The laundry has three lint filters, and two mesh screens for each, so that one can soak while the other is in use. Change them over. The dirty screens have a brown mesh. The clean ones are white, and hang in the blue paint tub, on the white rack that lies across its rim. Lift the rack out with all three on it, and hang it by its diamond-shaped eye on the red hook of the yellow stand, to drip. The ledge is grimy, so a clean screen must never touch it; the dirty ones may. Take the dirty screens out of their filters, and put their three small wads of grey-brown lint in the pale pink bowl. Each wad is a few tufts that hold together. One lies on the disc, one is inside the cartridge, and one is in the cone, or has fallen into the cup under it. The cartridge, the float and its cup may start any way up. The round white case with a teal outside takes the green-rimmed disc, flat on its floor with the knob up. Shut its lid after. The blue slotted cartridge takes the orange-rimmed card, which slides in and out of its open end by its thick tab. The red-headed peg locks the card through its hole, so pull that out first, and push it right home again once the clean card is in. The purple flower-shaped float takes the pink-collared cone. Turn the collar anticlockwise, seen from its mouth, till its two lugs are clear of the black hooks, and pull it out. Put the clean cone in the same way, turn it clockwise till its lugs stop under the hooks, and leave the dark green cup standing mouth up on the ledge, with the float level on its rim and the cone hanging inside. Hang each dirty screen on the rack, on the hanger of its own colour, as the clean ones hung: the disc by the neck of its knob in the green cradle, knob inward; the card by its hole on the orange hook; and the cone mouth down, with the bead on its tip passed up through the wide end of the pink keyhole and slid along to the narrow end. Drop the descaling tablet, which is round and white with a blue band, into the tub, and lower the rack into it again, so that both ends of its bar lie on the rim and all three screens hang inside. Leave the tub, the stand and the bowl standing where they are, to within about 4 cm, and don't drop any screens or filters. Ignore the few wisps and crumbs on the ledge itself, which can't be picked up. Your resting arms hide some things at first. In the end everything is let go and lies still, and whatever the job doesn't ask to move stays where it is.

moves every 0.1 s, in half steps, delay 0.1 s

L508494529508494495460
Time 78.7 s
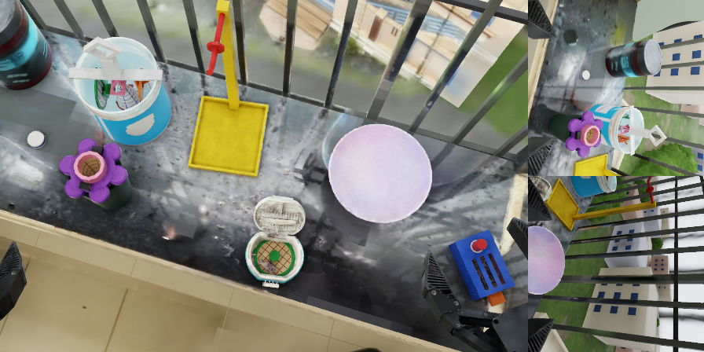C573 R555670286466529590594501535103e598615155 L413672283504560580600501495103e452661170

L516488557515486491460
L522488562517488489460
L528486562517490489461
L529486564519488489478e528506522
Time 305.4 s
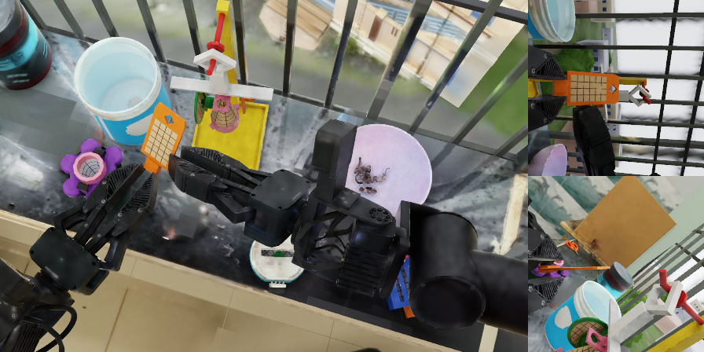C573 R470674306414522547549563561020e606651247 L460681305560500580580497440019e403639186

R486506505
R486506505
R490504503
R494504500
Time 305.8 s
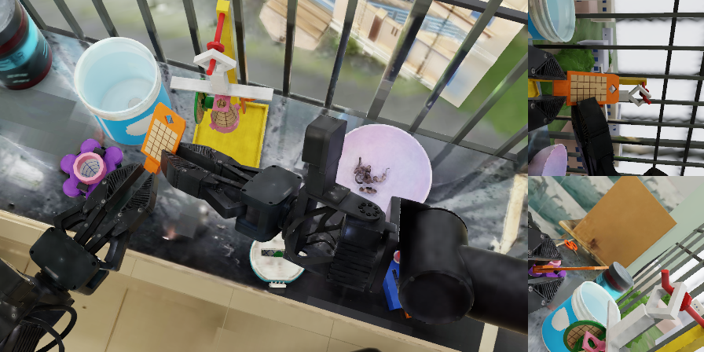C573 R467674308414522547549563561020e603652248 L460681305560500580580497440019e403639186

hold
R500504498
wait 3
R500502500500500498480
R500500500500500498480
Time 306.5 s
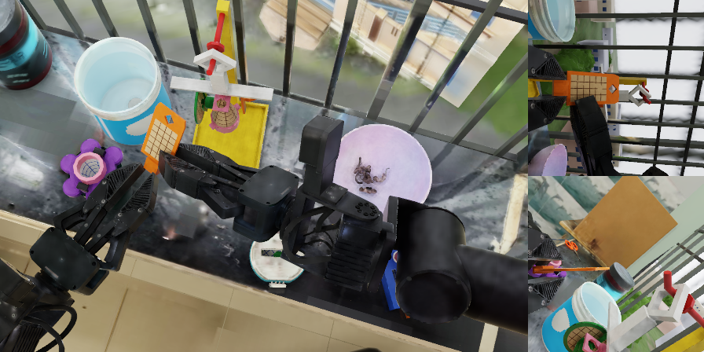C573 R467675308414522546549562561017e603652248 L460681305560500580580497440019e403639186

R500500500500502498488
hold
hold
hold
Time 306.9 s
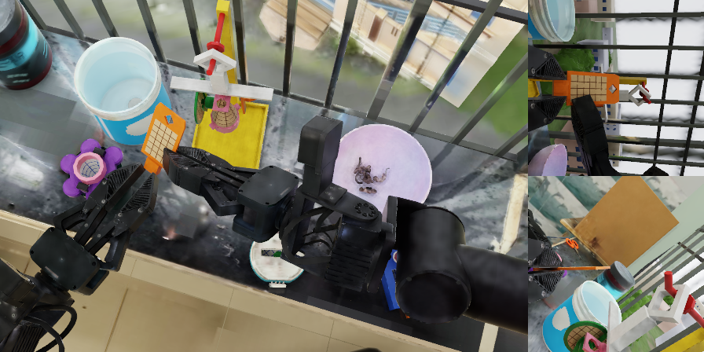C573 R467675308415523547550562561003e603652248 L460681304560500580580497440019e403639186

hold
hold
hold
hold
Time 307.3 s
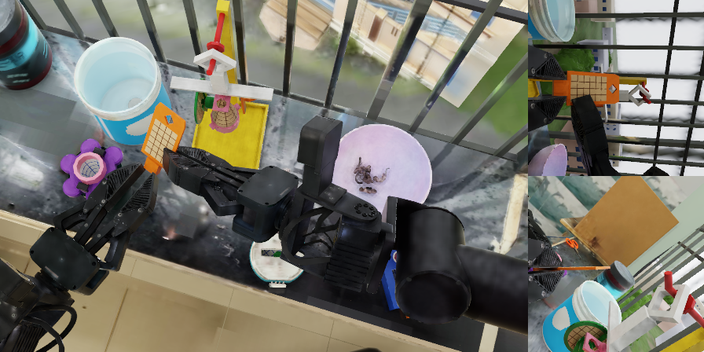C573 R467675308415523547550562561003e603652248 L460681305560500580580497440019e403639186

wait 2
L500500500500500500516
L500500500500500500516
L500500500500500500514
L500500498500500500506
hold
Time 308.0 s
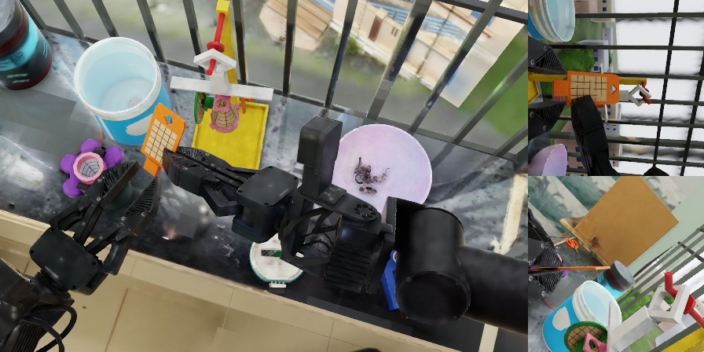C573 R467675307415523547550562561003e603652248 L460681305560500580580497440033e403639186

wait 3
L484500475
L465500451
L467508456
L484508477
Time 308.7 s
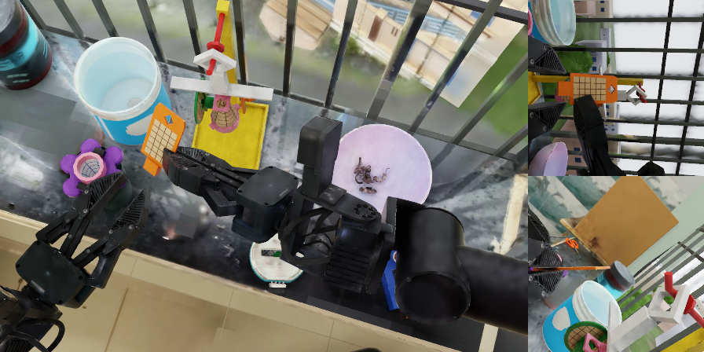C573 R467675307415523547550562561003e603652248 L456680299560499580580498440033e401636184

L494504494
R521514493509512493498
R541528487517524485498
R546538473515526481498
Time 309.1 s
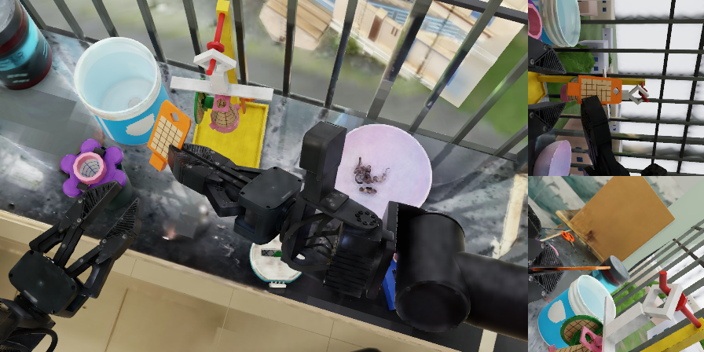C573 R470676308419523554556556560003e603653246 L455681298560500580580498440033e400635183

R544536477512526479498
R541524485512526479498
R537518489512526479498
R535514492512528477498
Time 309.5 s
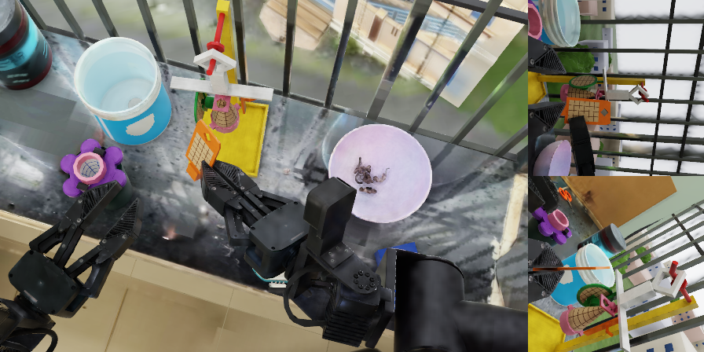C573 R479681306436528572576539552003e604655239 L455681298560500580580497440033e400635183

R534514494510528477498
R532512498510526477498
R534514502510526477498e472518474
R535514509512526477498e470518476
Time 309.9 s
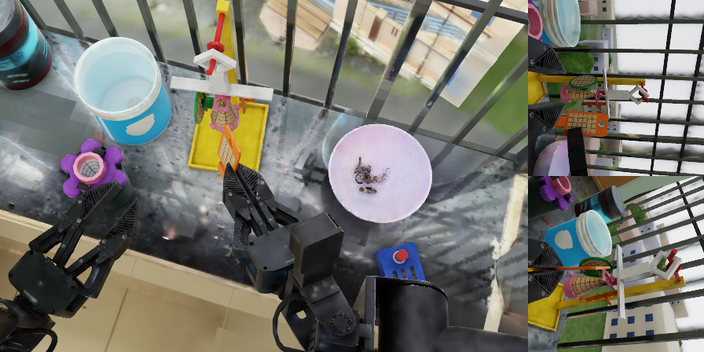C573 R487684306457530585590521538003e600658235 L455681298560500580580497440033e400635183

R543520515510528475498
R546522529510528475498
R541520537512526477498
R526512530507518486498
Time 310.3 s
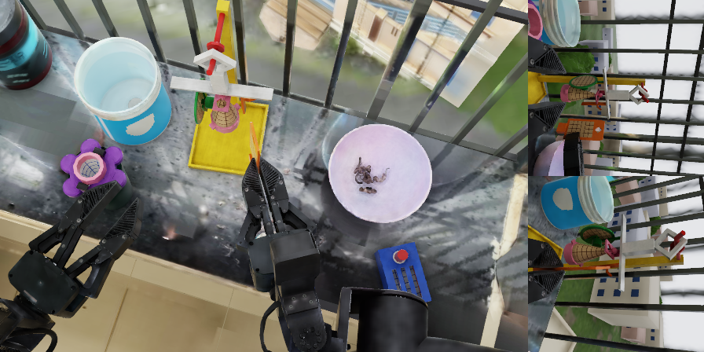C573 R496687310480529594598502520003e594660232 L455681298560500580580497440033e400635183

R510506531502508494498
R505502536502504496498
R507500541502504496498e486504501
R504500526e488504495
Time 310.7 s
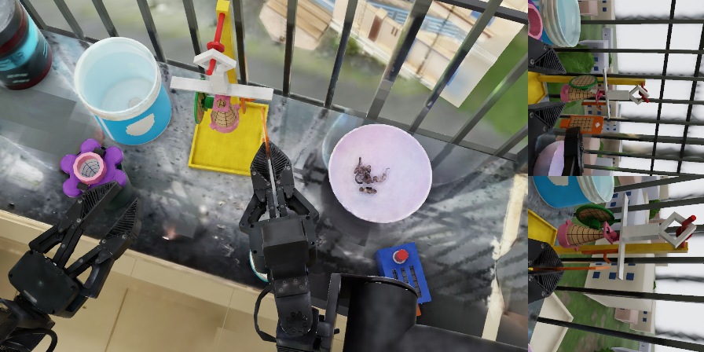C573 R499689316487527595599496514003e590661234 L455681298560500580580497440033e400635183

R505502518
R501504516
R499502518
R499498518
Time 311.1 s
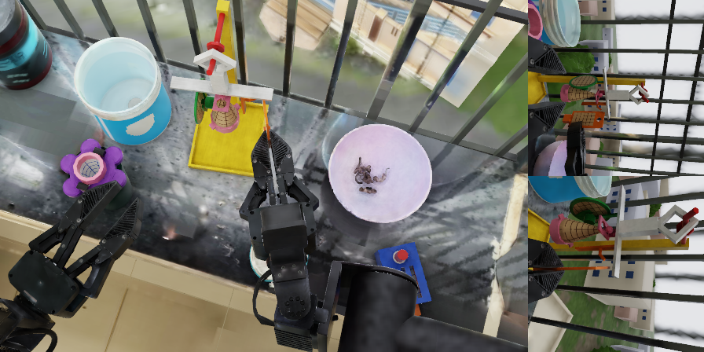C573 R499689320488527596599496513003e589662233 L455681298560500580580497440033e400635183

R501500516
R501500516
R499500516
R499498514
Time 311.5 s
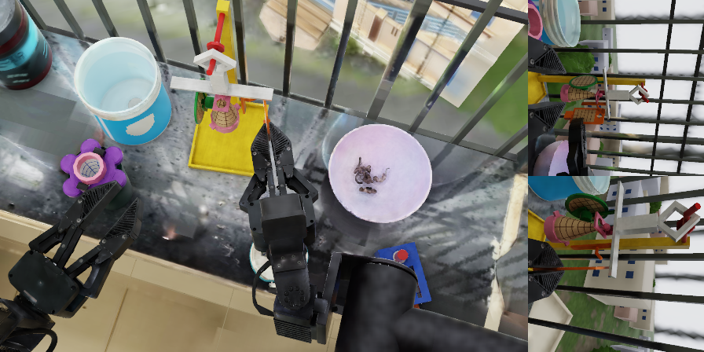C573 R499689323488527596599495513003e589661235 L455681298560500580580497440033e400635183

R499498508
R502500504
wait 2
R492500505
R485500507502500500498
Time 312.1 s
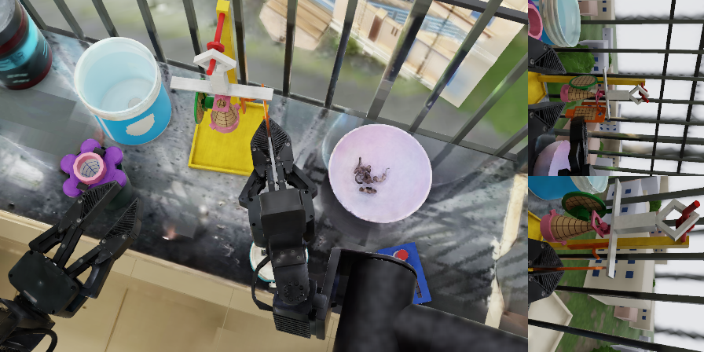C573 R499689324489527596599495513003e588661235 L455681298560500580580497440033e400635183

R482500505
R484500503
R486498501
R488498501
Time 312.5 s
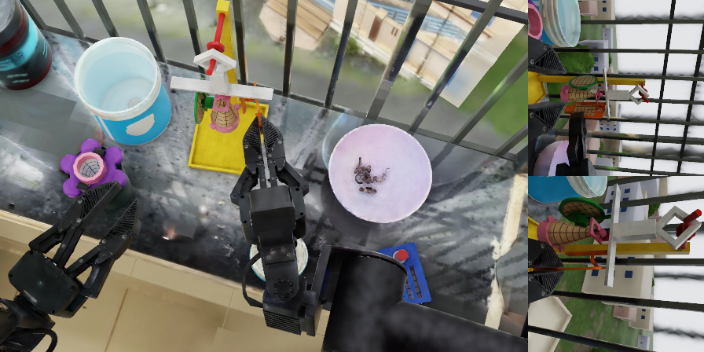C573 R496689325489526596599496513003e585662236 L455681298560500580580497440033e400635183

R490504501
R490506501
R490508501
R490506499
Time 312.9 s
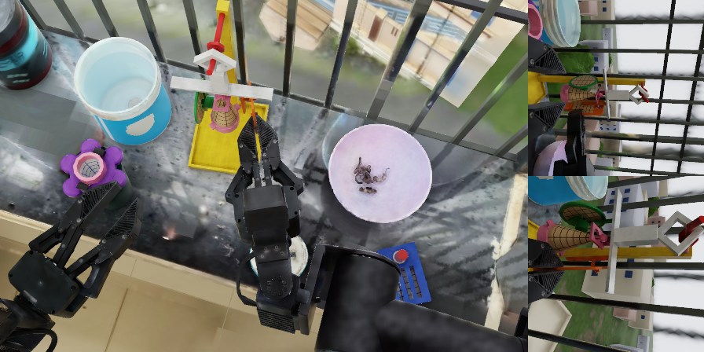C573 R494690325489526596599495513003e583662236 L455681298560500580580497440033e400635183

R494504500e497498512
Re501496512
hold
hold
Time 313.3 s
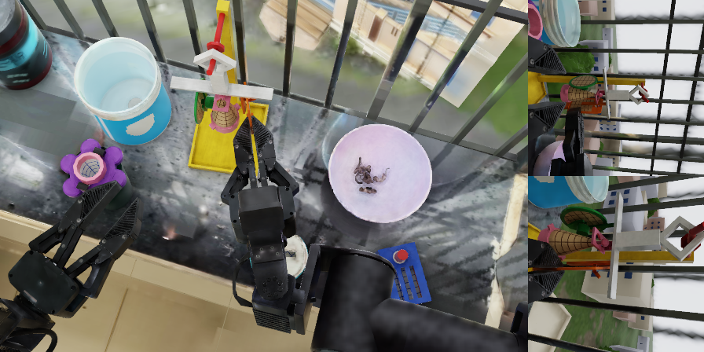C573 R493690325488526596599496513003e583662237 L455681298560500580580497440033e400635183

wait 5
R500500500500500502514 L502500500500500500507
R500500500500500502513 L502500500500500500507
R500502500500500500511 L500500500500500500505
hold
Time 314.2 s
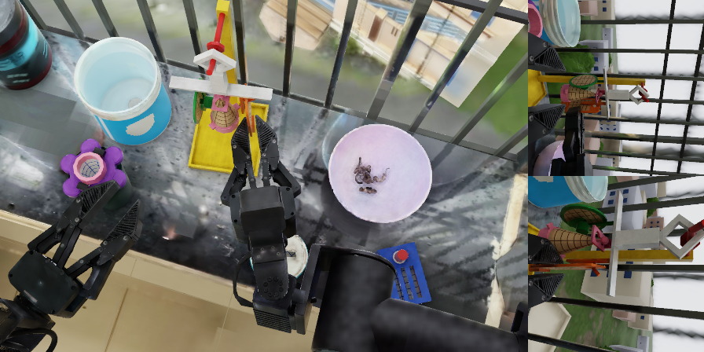C573 R493690325488526596599496513012e583662238 L455681298560500580580497440039e400635183

hold
hold
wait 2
R501496486 L521486516496490502500
R504492474 L542470531494478502500
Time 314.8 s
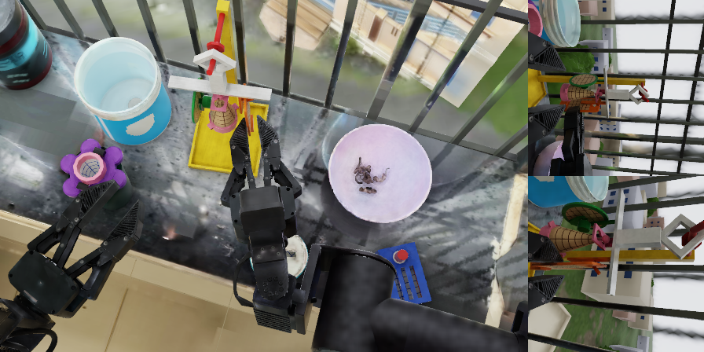C573 R493690325488526596599496513015e583662237 L455681298558501581581497442039e400635183

R504492470 L550460524496482500500
R508494469 L550462524494482500500
R513494465 L550462532492478501500
R510496467 L550458528496482502500
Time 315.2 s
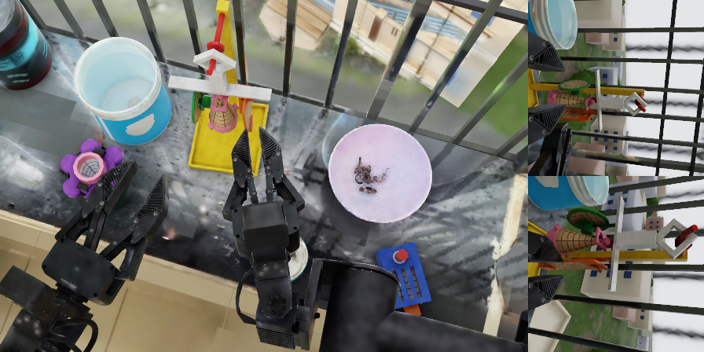C573 R494689319488526596599496513015e586662235 L463676305544507589590496456039e399634183

R532502468498496500500 L550456530496482502500
R548506469496492500500 L548460532494478502500
R554510472496492498500 L552454528498482500500e533542510
R531504482e537490481 L535468517500492498500e526532504
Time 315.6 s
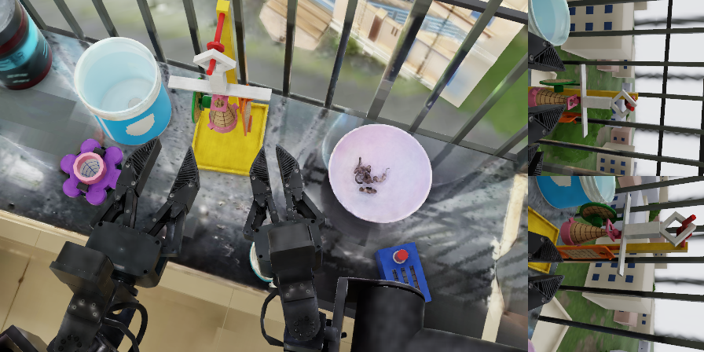C573 R501689314485527595599496516015e593660233 L472670310529513595596497471039e402637184

R511502491e511498485 L523474516500492498500
L519484515498488500500
L527474516498490498500
L523478514498494498500
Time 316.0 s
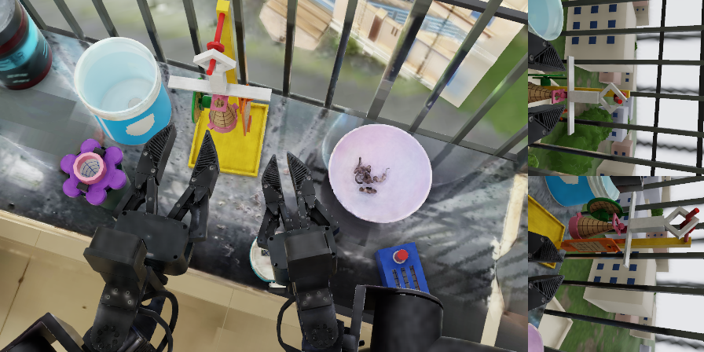C573 R503690312484528595598496518015e597659231 L476667314522515596598496478039e407643186

L519480511500496500500
L513486509500496500500
L514486507500496500500
L512488507500496500500
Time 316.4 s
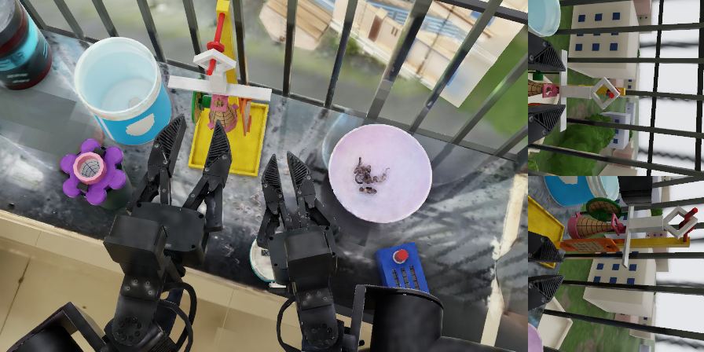C573 R503689312484528595598496518015e597659231 L479664315518516597598496482039e410646188

L514486507500496500500
L514488507
L510488505
L504494502
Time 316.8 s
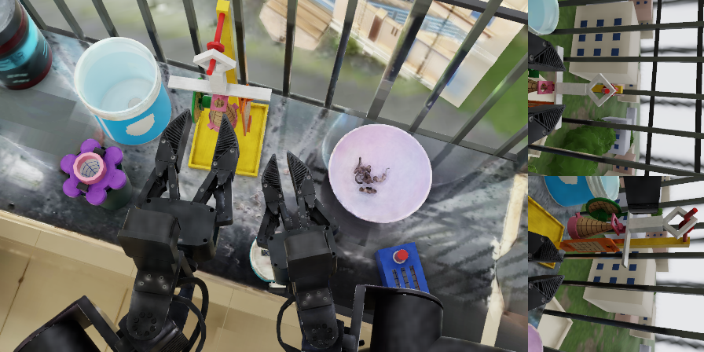C573 R503689312484528595598496518015e597659231 L481663317516517597599496485039e412648190

L502496502
L502496502
L502496502
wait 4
L504502524500498502500
L507504545
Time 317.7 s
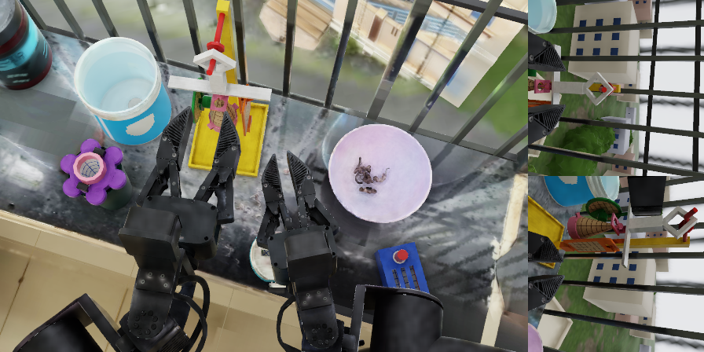C573 R503689312484528595598496518015e597659231 L481663317516517597599497485039e412649191

L505500544502498502500
L503498538
L506502532502500504500
L504502530
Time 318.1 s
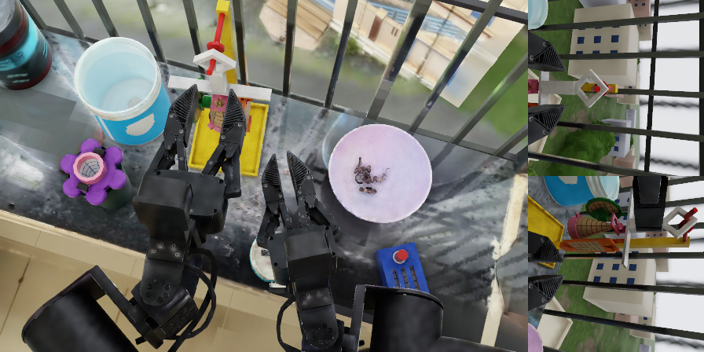C573 R503689312484528595598496518015e597659231 L482663325514516598599498486039e416652197

L502502524
L501502516
L501504512e514508505
L501504512
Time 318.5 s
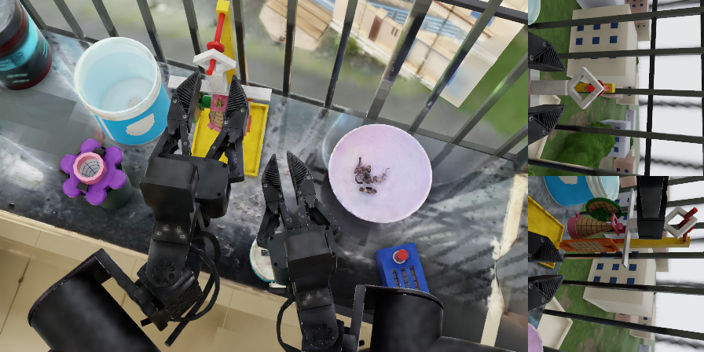C573 R503689312484528595598496518015e597659231 L483663329514516598599499486039e418653200

L497504514
L499506514
L499502514
L499502512
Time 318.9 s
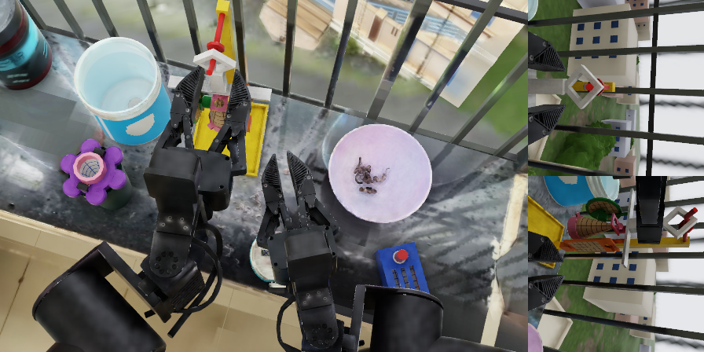C573 R503689312484528595598496518015e597659231 L484664332514516598599499486039e420654201

L497502508
L498502504
hold
hold
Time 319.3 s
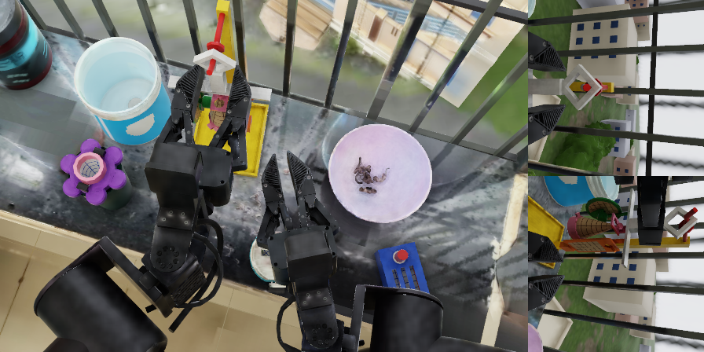C573 R503689312484528595598496518015e597659231 L484664333514516598599499486039e420654202

L498502500
L498502500
hold
L498502500500498500461
L498500500500498500461
L500500500500500500470
L500502500500500500483
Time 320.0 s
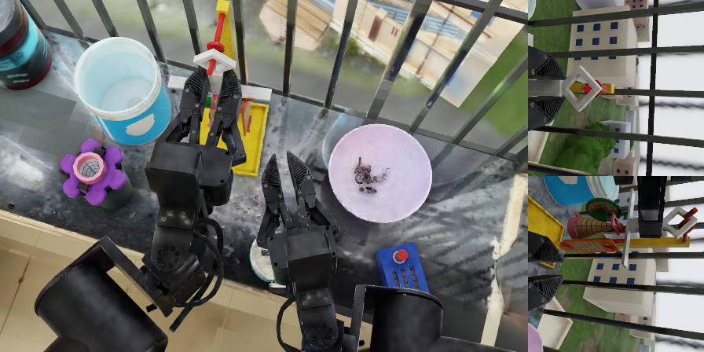C573 R503689312484528595598496518015e597659231 L483664333514516598599499486018e421654202

L500502500500500500483
L500502500500500500483
L500492498
L498482496
L500480496
L500478500
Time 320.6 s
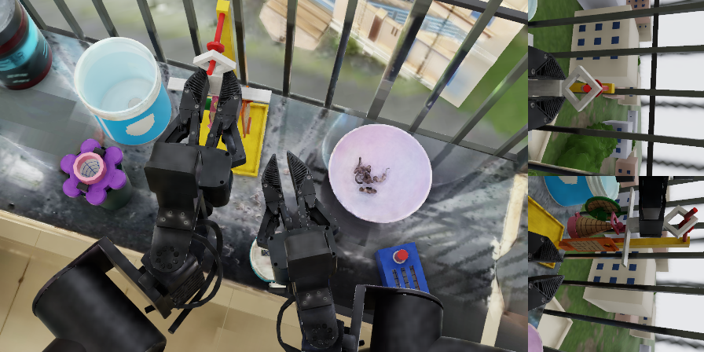C573 R503689312484528595598496518015e597659231 L483663332514517598599499486018e420654201

L497482482
L493482463
L492488449
L492494445
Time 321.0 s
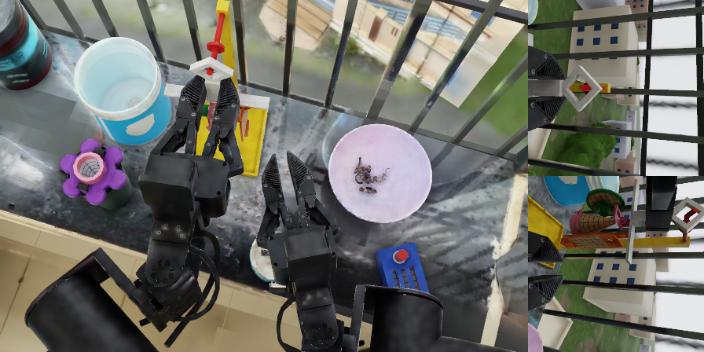C573 R503689312484528595598496518015e597659231 L483661327514516598599499486018e418653198

L489490437500498500490
L483488431e478480440
L489488453e487486455
L469486488500492500490
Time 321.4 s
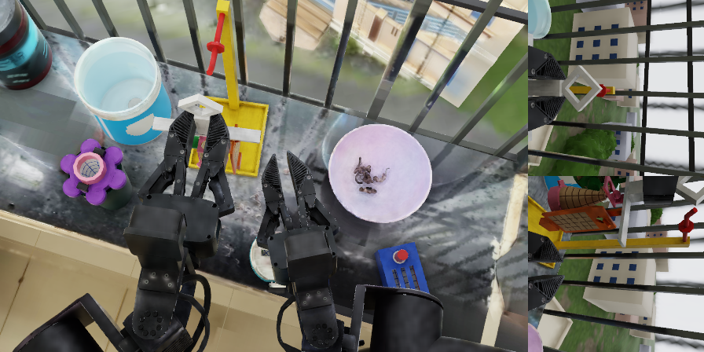C573 R503689312484528595598496518015e597659231 L480660316513517598599500487018e413649190

L445474514502484500490
L430462523504480500490
L434464527502480500490
L437464534502482500490
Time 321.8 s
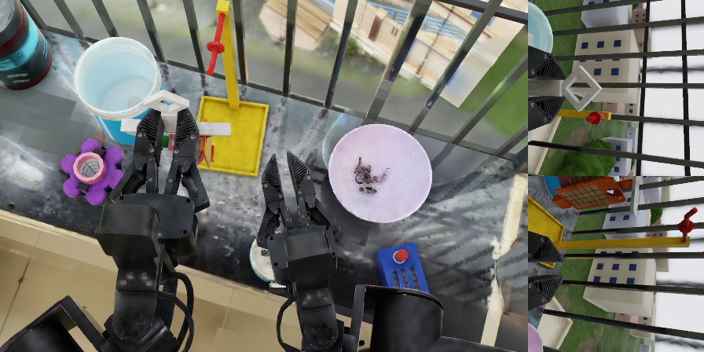C573 R503689312484528595598496518015e597659231 L469657317502518598600500498018e412648188

L439458538504482500490
L460468527504488500490e511510511
L464472531504490500490e515512515
L455474541502488500490
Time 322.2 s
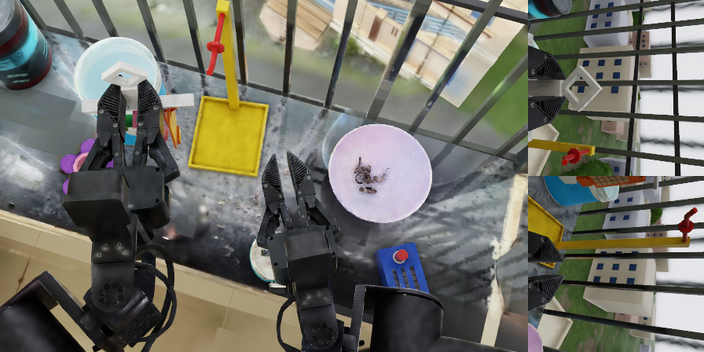C573 R503689312484528595598496518015e597659231 L459653323492518598600501508018e413649191

L444470548502486500490
L461468535504490500490
L474478532504492500490
L479486535502494500490
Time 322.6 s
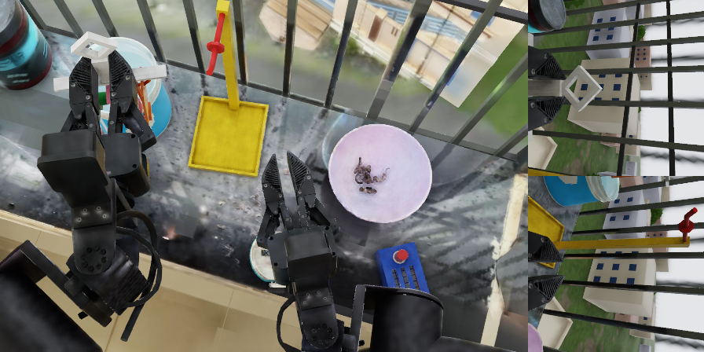C573 R503689312484528595598496518015e597659231 L451650330484518597599501516018e415651196

L479488535502494498490
L482484529504494498490e517510521
L486486523e517510515
L489488519502496500490
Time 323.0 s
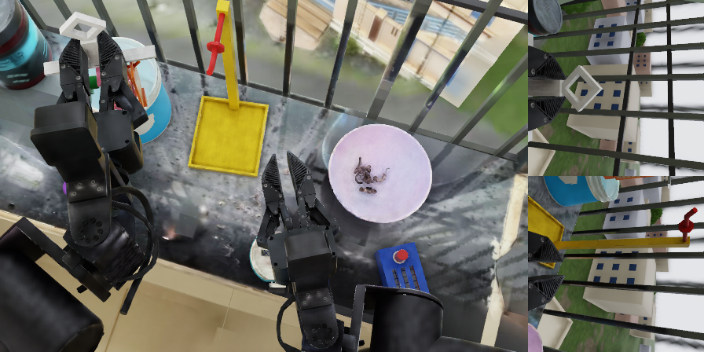C573 R503689312484528595598496518015e597659231 L448650336481518597598500519018e417652200

L489488515
L491486513
L491488513502498500490
L491488513
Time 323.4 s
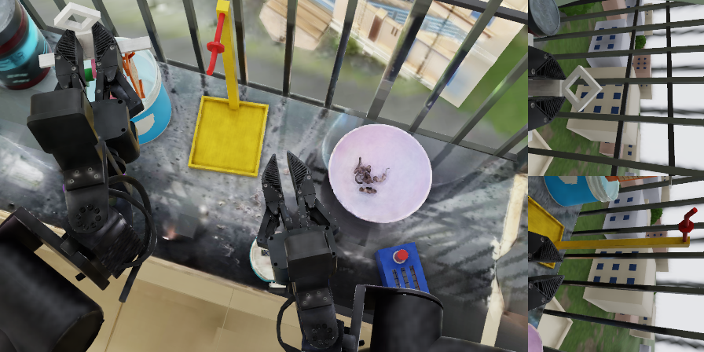C573 R503689312484528595598496518015e597659231 L446649338479518596598501521018e418653202

L493488514502496500490
L495488510
L500490506
L500492502
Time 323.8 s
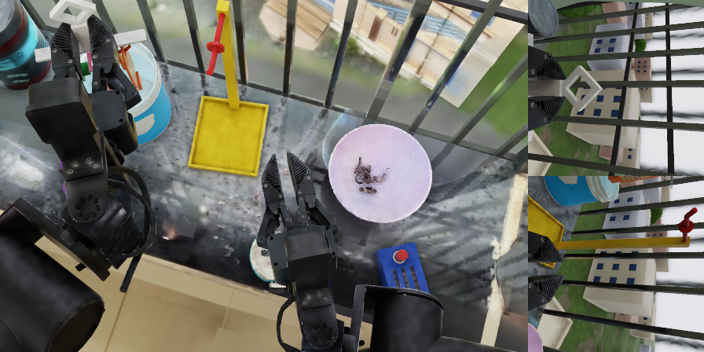C573 R503689312484528595598496518015e597659231 L445649340477518596597501523018e419653204

L500492502
L500490502
L500490502
L502492502
L502494500
L502496500
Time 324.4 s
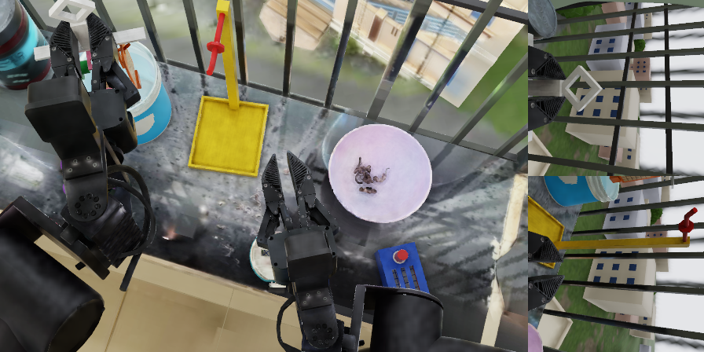C573 R503689312484528595598496518015e597659231 L445648340477518596597501523018e419653204

hold
hold
hold
L494508524
L489516547500502498490
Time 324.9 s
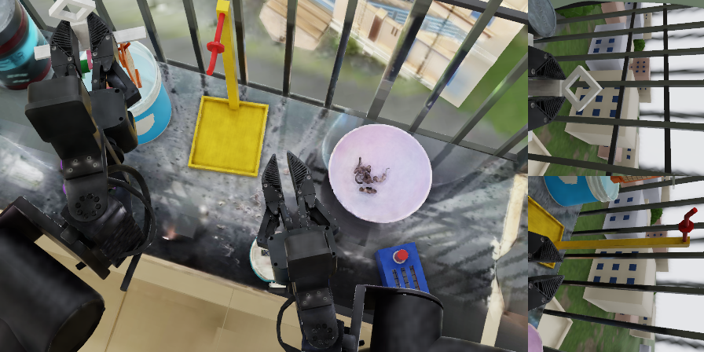C573 R503689312484528595598496518015e597659231 L445648341478517596597501523018e419653204

L489536537
L493546516
L502568502
L500582498
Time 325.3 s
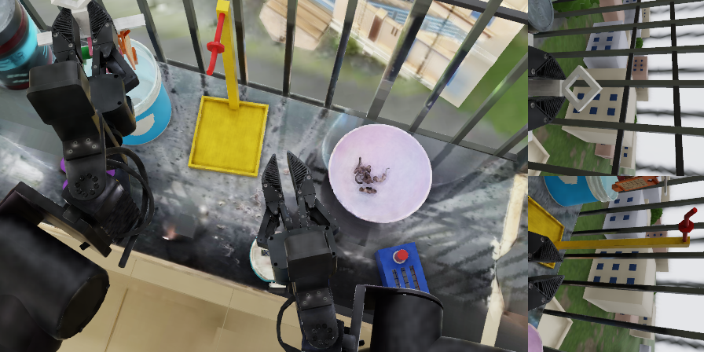C573 R503689312484528595598496518015e597659231 L443653347478516596598500522018e422654207

L500588496e532520478
L500584496e534520480
L500568496
L498554496
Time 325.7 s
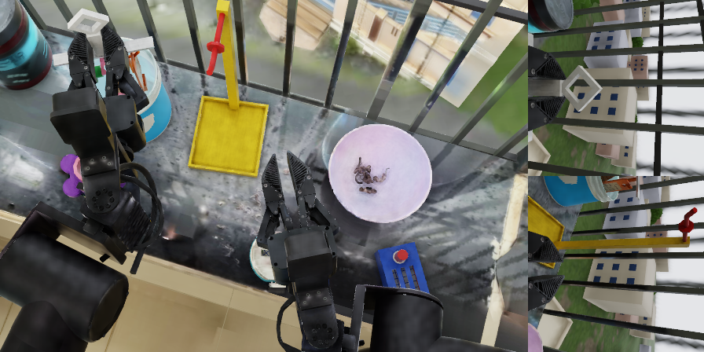C573 R503689312484528595598496518015e597659231 L443667347478516596598500522018e426657204

L500546496
L500544496
L502538496
L500532498
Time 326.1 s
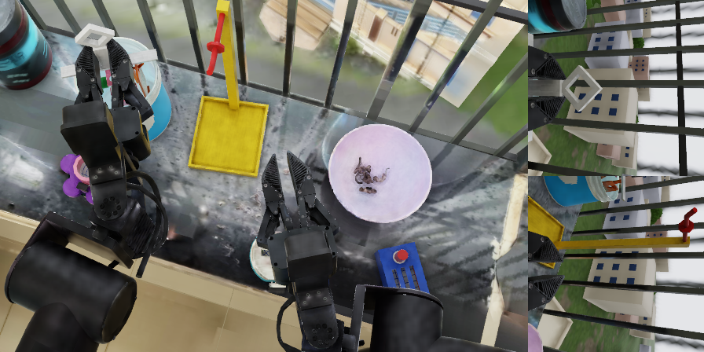C573 R503689312484528595598496518015e597659231 L443674347478517596598500522018e428658203

L500524498
L500522498
L500518498
L500522496
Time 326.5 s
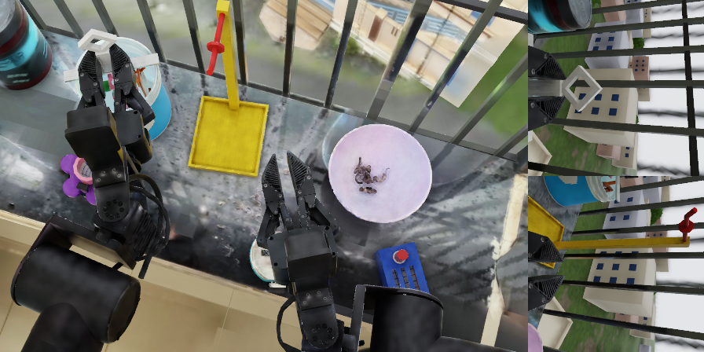C573 R503689312484528595598496518015e597659231 L443677347478517596598500522018e429659203

L500522496
L500524496
L500518498
L500512498
